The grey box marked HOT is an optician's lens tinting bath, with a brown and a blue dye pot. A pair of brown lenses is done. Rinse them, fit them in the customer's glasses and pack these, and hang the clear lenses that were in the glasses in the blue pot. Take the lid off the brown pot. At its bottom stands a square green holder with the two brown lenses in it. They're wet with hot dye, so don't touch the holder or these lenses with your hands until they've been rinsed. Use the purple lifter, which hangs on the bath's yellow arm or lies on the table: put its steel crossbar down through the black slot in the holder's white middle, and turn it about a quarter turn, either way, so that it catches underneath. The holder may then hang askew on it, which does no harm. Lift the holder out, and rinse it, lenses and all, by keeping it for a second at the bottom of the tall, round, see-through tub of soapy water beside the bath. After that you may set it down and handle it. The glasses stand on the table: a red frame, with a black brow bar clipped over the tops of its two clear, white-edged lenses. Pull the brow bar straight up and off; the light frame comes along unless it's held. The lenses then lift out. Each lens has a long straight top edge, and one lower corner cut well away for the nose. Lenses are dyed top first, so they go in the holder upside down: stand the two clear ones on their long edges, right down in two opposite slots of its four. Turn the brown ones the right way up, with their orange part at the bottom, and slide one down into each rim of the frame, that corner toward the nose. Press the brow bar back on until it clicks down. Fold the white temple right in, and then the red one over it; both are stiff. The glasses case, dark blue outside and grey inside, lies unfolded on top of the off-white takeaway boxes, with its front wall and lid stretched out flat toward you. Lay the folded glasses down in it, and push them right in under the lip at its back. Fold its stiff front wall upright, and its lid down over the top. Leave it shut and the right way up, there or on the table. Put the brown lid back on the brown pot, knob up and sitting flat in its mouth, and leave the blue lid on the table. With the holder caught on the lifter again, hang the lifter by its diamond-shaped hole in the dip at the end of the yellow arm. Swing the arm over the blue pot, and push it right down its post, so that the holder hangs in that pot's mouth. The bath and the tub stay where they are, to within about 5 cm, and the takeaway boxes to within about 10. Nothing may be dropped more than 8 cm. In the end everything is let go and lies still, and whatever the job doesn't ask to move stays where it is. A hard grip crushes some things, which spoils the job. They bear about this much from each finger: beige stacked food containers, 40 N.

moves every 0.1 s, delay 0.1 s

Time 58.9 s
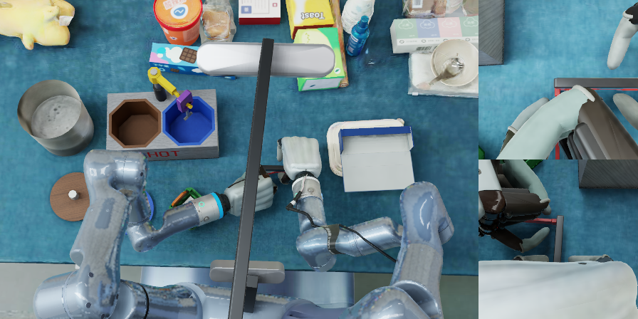C573 R524829351453589498496500600028e582754304 L507834345502588547600499498023e449749325

R499503499 L500503498
R499501500500500500470 L500501499499501500475
R500501500500500500470 L500501499499501500475
R499500499500500501492 L499501500500500500493
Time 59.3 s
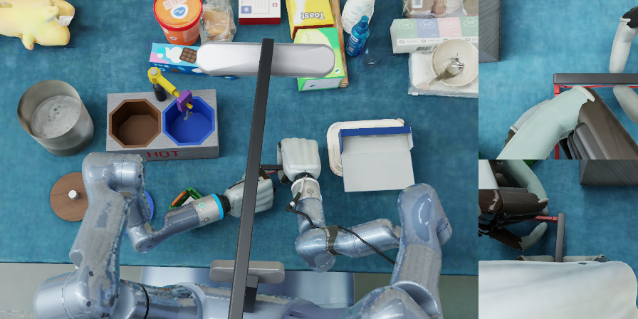C573 R524830351454589498496500600010e582755303 L507835344502589546600499497003e448750325

R499500499500500501494
R499500499500499500494
R499500500500499500494
hold
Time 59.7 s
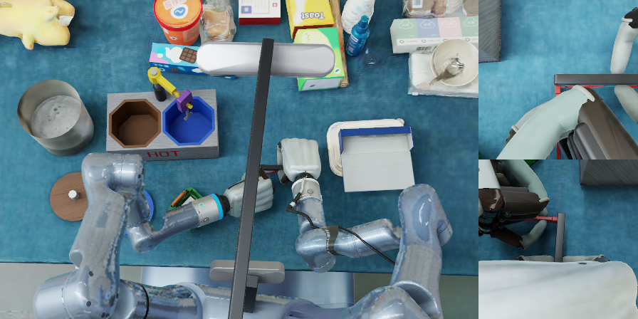C573 R524830350453588498495500600010e582755303 L507835344502588547600499498003e448750325

hold
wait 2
R500496500
R500493500
R500490500
